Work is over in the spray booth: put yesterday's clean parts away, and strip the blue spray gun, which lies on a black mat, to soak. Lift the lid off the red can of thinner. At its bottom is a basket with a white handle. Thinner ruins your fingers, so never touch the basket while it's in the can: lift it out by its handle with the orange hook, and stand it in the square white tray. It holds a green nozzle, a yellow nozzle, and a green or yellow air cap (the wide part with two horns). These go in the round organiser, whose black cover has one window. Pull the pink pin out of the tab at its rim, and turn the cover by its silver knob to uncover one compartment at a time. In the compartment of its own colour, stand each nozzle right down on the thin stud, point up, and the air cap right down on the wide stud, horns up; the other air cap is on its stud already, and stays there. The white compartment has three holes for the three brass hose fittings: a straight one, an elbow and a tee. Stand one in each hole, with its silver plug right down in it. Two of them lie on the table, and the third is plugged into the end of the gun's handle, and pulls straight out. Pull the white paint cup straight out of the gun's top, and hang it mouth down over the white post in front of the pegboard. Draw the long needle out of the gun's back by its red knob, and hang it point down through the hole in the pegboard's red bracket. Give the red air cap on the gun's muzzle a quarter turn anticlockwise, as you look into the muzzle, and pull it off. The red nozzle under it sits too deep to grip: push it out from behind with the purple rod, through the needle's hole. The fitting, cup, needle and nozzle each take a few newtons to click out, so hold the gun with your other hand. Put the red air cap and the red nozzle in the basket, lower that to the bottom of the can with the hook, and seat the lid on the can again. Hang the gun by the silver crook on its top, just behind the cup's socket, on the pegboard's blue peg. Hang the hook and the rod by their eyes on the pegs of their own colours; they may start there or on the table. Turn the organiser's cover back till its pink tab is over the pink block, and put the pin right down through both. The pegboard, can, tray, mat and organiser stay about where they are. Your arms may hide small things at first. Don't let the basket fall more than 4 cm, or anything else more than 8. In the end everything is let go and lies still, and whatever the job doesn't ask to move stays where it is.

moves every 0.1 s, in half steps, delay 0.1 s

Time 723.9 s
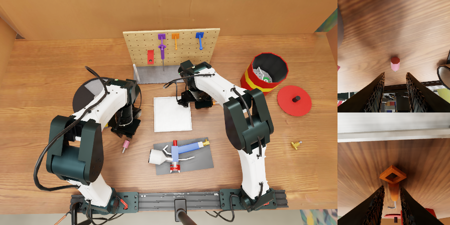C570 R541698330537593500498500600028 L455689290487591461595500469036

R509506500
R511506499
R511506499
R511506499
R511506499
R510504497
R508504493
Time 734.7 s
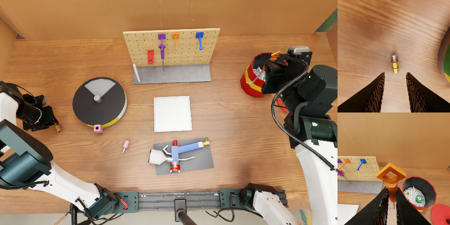C570 R576625335492537593600502507013 L379688304501600499594499534036

R571520552495518496490
R571518552497518495490 L505506493497500499500
R573520553497518495490 L509510488495500496500
R572522551494518494490 L515516482494500494500
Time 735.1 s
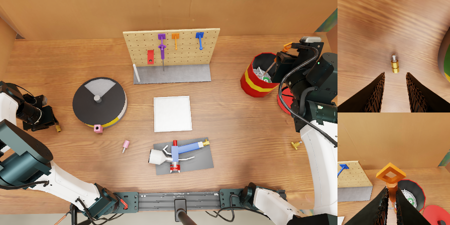C570 R587627343502537593600501497013 L379688304501600499594499534036

R575526552493520495490 L514526483495492496500
R576524554494520494490 L514536483495486496500
R577522551495520496490 L517542481494480494500
R572540547495518496490 L518552479493480492500
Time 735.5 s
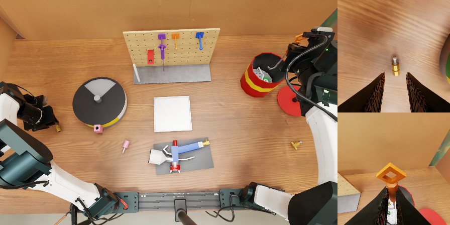C570 R599628351512539591599499487013 L378690305500600501593500537036

R568556544495518496490 L519558480494480494500
R545578527492512498490 L518552479493486492494
R523586512488508500490 L521540477493490492494
R508584498489504501490 L518528479494494494500
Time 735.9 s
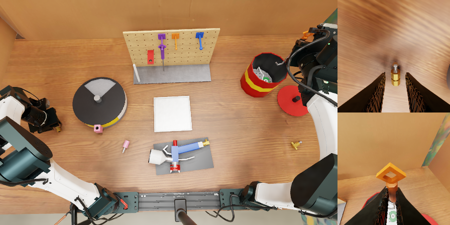C570 R608632358520537591598497480013 L379696305500600500590500543033

R502594492486502503490 L519522480494494494500
R500602491481502504490 L517522481494496494500
R500596491481502504490 L517522481494496494500
R500588491484502504490 L518524479493496492500
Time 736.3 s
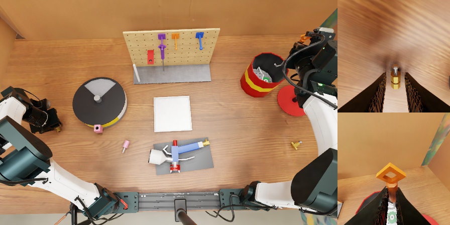C570 R609637358521537591598497479013 L378698305500600501590500544031

R500578491486502503490 L518522479493496492500
R500574491488500502490 L514518483494496494500
R499572489489500501490 L509514488498496497500
R498574488489500501490 L505510493
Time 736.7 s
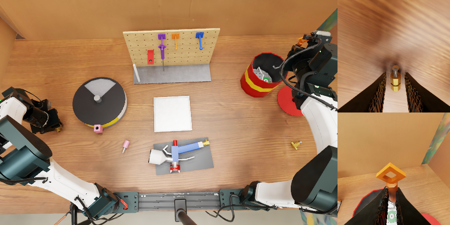C570 R609639358521537591598497479013 L379699305500600500590500544031

R498574488489500501490 L503508496499496498500
R498568488489500501490 L504508495
R497564490488500502490 L504506495
R497562490488500502490 L504504495
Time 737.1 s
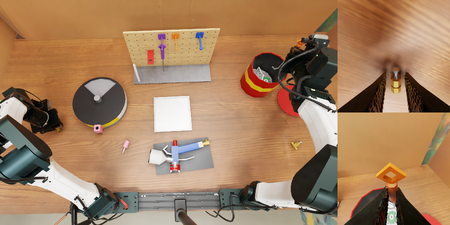C570 R609641357521535591598497479013 L378699305500600500590500544031

R498558492488500502490 L504504495
R498560492488500502490 L504504495
R499550494488500502490 L504502495
R500532496494500501490 L504504495
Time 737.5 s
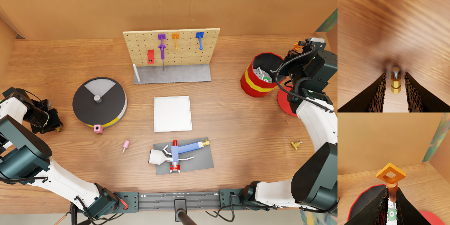C570 R608646357521538590598497479013 L378699305500600500590500545031

R501512497 L504502495
R501504497 L504502495
L504504495
L504502495
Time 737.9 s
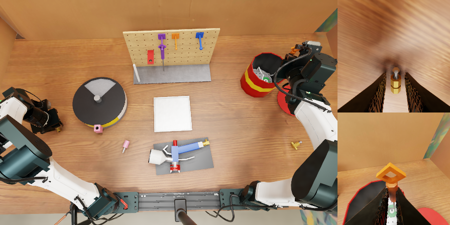C570 R608649356521540589598497479013 L378699305500600501589500545031

L503502494
L503502494
L503502496
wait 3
L501500497500500500469
L501502497500500500469
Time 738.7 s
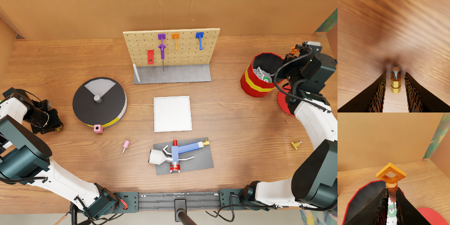C570 R608649356521540589598497479013 L378699305500600500589500546024

L504502500500502500485
L504500500500502500485
L504500500499502498485
L504500500
L504500500
L504500500
L504500500
L494480510505500504490
L484460520509500509490
L484444520509500509490
L485428518509500509490
L480410522513500511490
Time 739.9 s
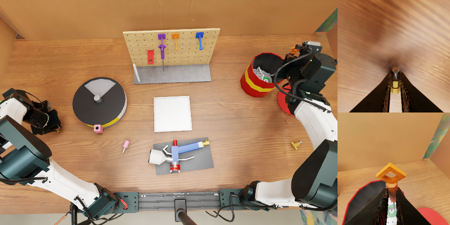C570 R608649356521540589598497479013 L379699303502600498589499546015

L471394530516500516490
L497398531516508516490
L527414528514516513490
L553428521509524509490
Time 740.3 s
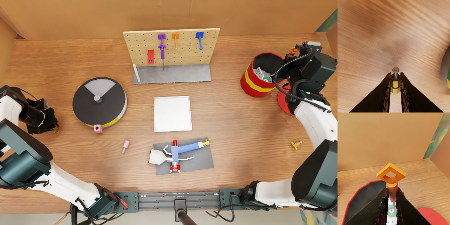C570 R608649356521540589598497479013 L381691303502600499589499545015

L552446515506522506490
L555452513506524506490
L559450511507524508490
L573442512507530508490
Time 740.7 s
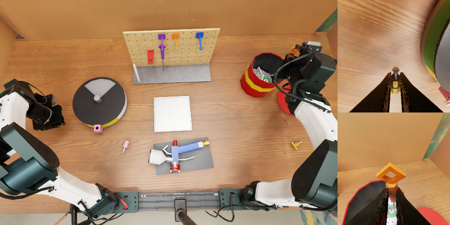C570 R608649356521540589598497479013 L391686304502600499594498534015

L552446515509524509490
L552452515509524509490
L559456511508524507490
L575454511506528506490
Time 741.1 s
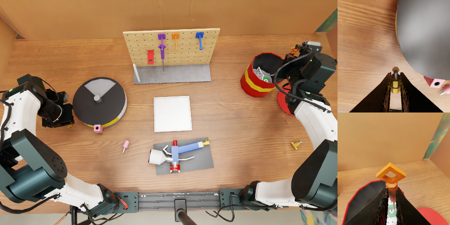C570 R608649356521540589598497479013 L402682305502600499598498521015

L555456513508522507490
L553460514508522507490
L560462510508524507490
L558464509508524507490
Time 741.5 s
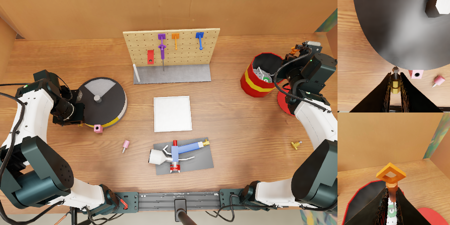C570 R608649356521540589598497479013 L414679305502600499600498508015

L563462510510526506490
L566462511510526506490
L565466509507524505490
L568466510507526505490
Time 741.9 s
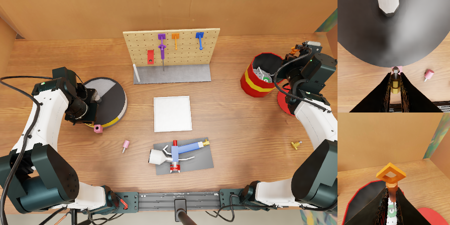C570 R608649356521540589598497479013 L426676306502600499600498493015

L572468510509526504490
L579468511509528504490
L556470510509520504490
L556472514509518504490
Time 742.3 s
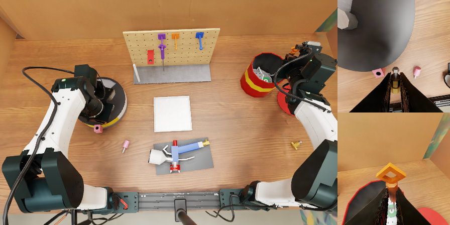C570 R608649356521540589598497479013 L439675306502600499597498476015

L563474522511520503490
L577472528511524503490
L561472530511518503490
L561472532510518501490
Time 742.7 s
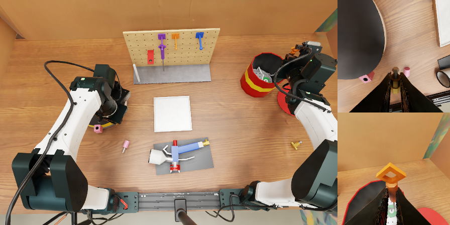C570 R608649356521540589598497479013 L451675306501600498593498462015

L569476533510520501490
L583480529510524501490
L567480529510518501490
L567480529510518501490
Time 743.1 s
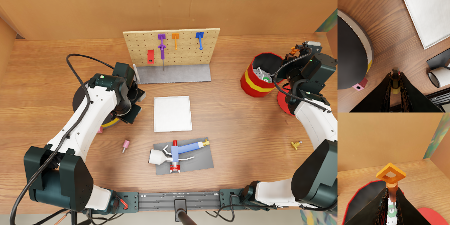C570 R608649356521540589598497479013 L462674307501600498587498450015

L574482530509520500490
L587484529509524500490
L569484525509518500490
L569484525509518500490
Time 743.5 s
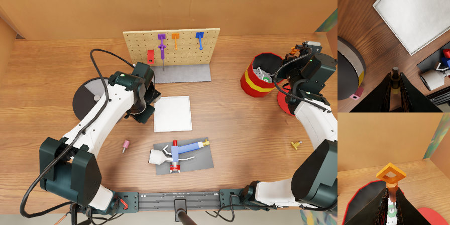C570 R608649356521540589598497479013 L474675308501600498579498439015

L577486528511520499490
L592488529511526499490
L574488525509520500490
L574490525509520500490
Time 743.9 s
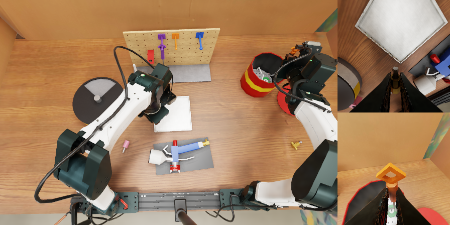C570 R608649356521540589598497479013 L486676308500600498571498429015

L579490527510524497490
L593494526510528497490
L570492523510522497490
L572494522510522497490
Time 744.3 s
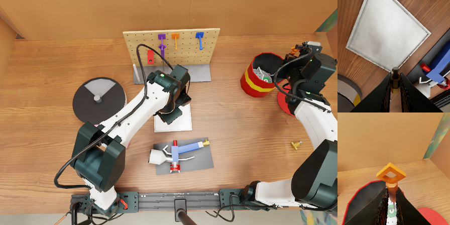C570 R608649356521540589598497479013 L497678309500600498561498421015

L580494524510526497490
L596498524510530497490
L577498519508524498490
L574500521508524498490
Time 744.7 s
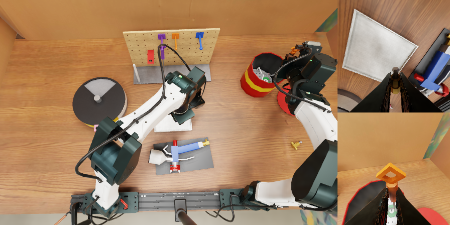C570 R608649356521540589598497479013 L509681309500600498551498414015

L579502522508526498490
L593506523509530495490
L576504517507524496490
L575508515507524496490
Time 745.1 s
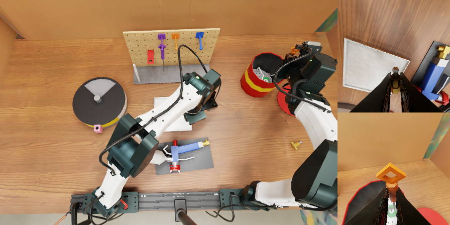C570 R608649356521540589598497479013 L520684310500600498539498408015

L579510518509526495490
L588516517509528495490
L569512512507522496490
R498508501 L547520510505516497490
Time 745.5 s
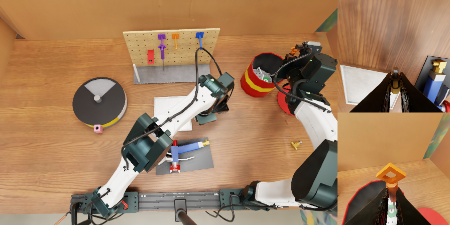C570 R608649356521540589598497479013 L530689310500600498528498404015

R498516501 L529520511505510497490
R497522502 L523522512505508497490
R497528502 L525522511505508497490
R497528502 L522520506505506497490
